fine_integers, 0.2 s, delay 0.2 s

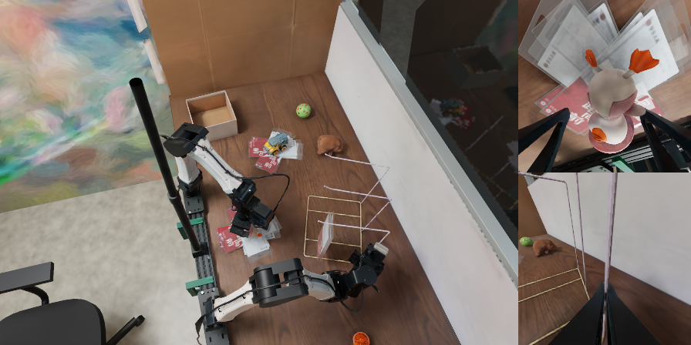R 568 -175 149, 78 61 -16, 62 -79 -1, 3. L 176 47 52, 0 0 -100, -54 -84 0, 91. Camera 101 -458 1240, 13 51 -85, 97 -24 0
56840,-17506,14860,-20001,-6745,-16930,298,17639,4655,5218,30118,-8803,-37,9057

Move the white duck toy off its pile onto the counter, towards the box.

56837,-17503,14879,-19997,-6748,-16930,0,17206,4568,3518,30102,-9230,-344,9100
